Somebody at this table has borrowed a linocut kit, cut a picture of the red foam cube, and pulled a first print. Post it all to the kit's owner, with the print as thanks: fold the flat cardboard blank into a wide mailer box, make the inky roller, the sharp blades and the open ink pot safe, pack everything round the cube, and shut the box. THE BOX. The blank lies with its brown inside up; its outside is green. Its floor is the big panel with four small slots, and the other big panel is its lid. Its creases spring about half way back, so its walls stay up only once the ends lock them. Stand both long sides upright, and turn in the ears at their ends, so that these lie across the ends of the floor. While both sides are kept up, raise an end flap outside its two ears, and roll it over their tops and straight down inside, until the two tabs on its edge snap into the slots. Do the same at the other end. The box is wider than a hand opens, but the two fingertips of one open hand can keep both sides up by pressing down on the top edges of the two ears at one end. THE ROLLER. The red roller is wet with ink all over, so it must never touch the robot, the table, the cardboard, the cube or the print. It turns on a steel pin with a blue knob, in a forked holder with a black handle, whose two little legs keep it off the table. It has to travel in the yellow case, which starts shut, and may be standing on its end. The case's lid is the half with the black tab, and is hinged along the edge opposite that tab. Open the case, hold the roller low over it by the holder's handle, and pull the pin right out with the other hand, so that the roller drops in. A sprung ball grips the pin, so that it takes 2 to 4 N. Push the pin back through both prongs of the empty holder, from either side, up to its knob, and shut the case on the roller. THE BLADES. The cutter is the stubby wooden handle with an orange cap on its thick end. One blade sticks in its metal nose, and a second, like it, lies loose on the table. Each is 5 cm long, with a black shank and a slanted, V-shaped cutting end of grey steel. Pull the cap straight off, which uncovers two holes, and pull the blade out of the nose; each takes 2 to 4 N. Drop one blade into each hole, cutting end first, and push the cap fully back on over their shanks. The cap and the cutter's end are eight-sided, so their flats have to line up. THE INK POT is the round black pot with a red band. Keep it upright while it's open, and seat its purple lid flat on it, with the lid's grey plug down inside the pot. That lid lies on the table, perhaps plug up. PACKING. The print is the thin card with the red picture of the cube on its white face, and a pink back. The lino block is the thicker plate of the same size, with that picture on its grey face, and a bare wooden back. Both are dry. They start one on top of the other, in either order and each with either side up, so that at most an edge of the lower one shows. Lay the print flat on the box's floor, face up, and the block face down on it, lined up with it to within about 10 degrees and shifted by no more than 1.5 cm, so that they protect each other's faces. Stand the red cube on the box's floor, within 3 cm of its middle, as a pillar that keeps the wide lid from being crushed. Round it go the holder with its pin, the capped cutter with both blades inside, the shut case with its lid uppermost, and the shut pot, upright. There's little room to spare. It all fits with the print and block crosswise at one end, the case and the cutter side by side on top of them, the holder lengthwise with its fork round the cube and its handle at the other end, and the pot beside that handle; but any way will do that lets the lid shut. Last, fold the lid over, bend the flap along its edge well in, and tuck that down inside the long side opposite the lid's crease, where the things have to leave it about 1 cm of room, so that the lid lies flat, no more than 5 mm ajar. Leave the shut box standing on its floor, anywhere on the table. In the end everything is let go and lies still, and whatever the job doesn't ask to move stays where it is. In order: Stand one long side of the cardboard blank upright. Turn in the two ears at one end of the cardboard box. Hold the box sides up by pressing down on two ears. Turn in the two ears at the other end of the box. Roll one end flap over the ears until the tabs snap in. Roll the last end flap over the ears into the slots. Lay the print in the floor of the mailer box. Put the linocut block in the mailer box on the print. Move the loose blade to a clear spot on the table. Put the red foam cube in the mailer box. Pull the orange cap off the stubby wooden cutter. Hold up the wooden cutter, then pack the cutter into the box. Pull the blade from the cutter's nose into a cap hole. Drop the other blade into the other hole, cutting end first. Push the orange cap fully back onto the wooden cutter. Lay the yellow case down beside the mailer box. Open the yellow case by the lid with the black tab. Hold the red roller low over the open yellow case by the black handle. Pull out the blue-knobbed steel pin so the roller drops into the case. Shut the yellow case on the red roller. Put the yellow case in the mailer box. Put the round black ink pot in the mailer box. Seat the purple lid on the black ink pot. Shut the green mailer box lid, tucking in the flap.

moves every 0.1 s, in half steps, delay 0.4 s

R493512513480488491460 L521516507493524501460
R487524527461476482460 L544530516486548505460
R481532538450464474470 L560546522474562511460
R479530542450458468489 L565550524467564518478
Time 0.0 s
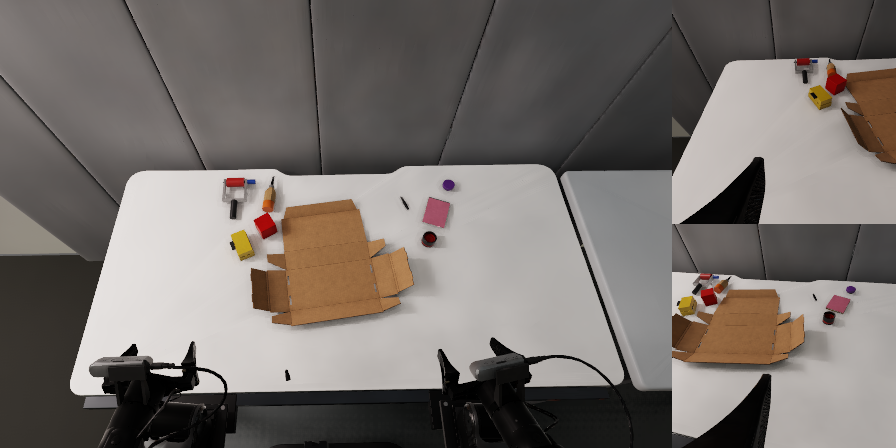C561 R562692292478550584597507522093 L423693292495552585600500505093

R478532549452456465500 L563550525461558526491
R478534555457454464500 L565550527461556532500
R478536560462450464500 L565548527461550538500
R475538566467446465500 L566544528463548542500
R473542573472442466500 L570544529467544546500
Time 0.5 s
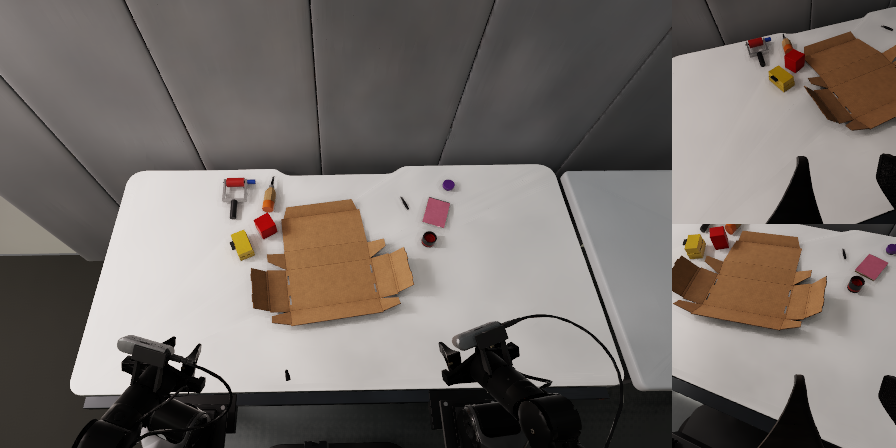C561 R558699299472581552590503544056 L434702294521571568593506464045

R469546577477438467500 L574546531468542548500
R468550581481434469500 L583552537474540550500
R466554586484432471500 L591558540475540552500
R463558591489430474500 L598564541482540548500
R462558596492428477500 L603568543488540545500
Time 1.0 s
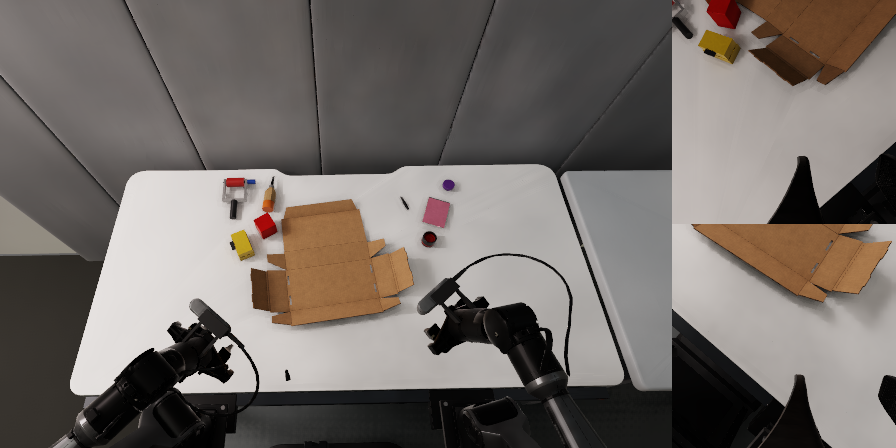C561 R552709311480596518566500575056 L446713298511592537571519432045

R462560598496426479500 L607572544492536538500
R462562598498424480500 L608570546498534532500
R463558591500430483500 L608572546502530525500
R466552583503436486500 L607572544505530520500
R476538565504452490500 L598566541507524513500
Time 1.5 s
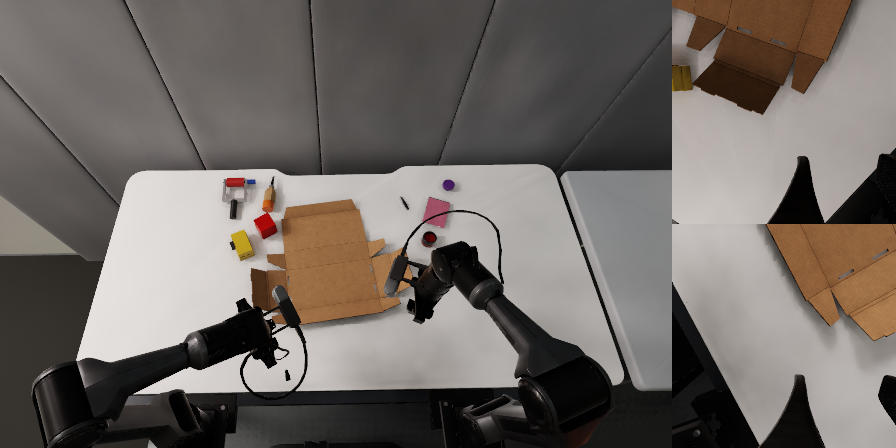C561 R544722329493600500523501597056 L464727307485596524541528413045

R484528549504464493500 L590558535508522509500
R490514530503480497500 L567540527507516504500
R494506517501488499500 L549528519506512503500
R497500511 L530514510504506501500
R498500507 L518506505
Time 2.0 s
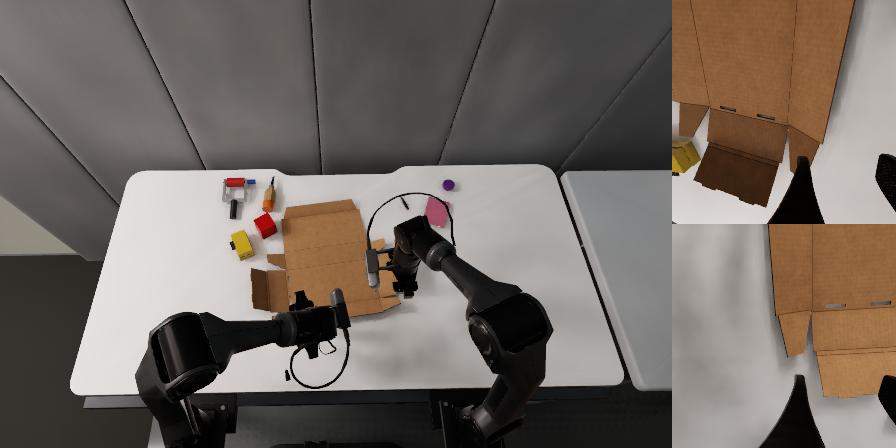C561 R539731342500600499489502599056 L482741315477593528522533408045

R498500507 L511500503
R498500507 L508498500
R500500506 L508498500
L506498500
hold
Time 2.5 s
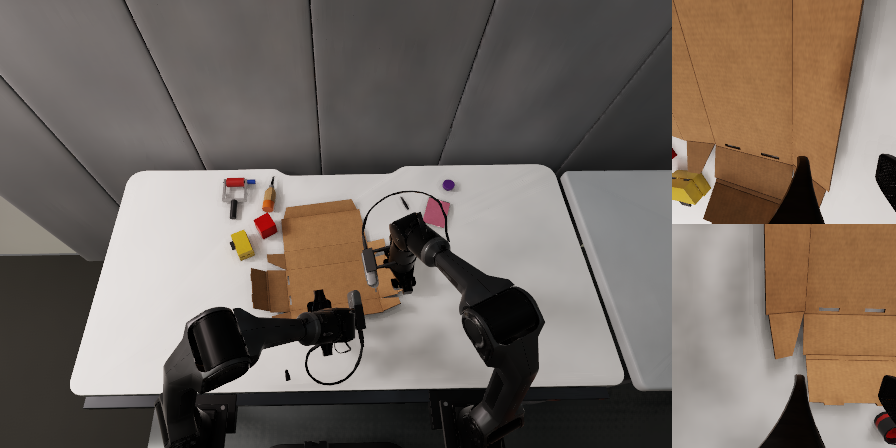C561 R538732344501600499484501599056 L487745317477592531516535408045

hold
hold
hold
L488534514508500503481
L478566527518500505481
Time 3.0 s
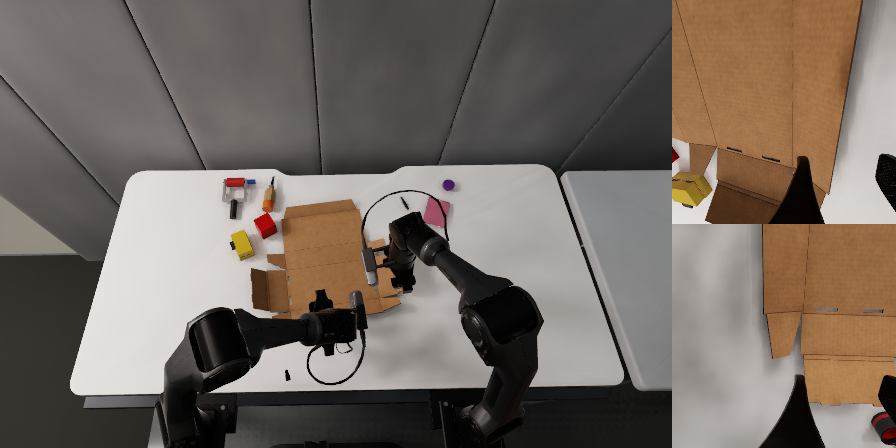C561 R538732344501600499483501599056 L488744317478592532516536408045

L478566524517500503491
L483550517513500502500
L487512515506500500485
L486488517501498501485
L485478522499498501487
L485470528500498500493
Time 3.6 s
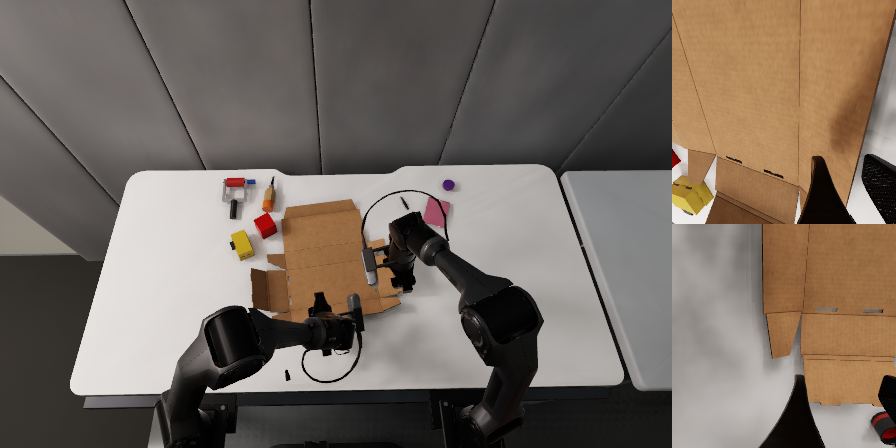C561 R538732344501600499483501599056 L486753321477588540515544412027

L488476522500498500490
L488488511499498501493
L490498501
L490506496
L492506494
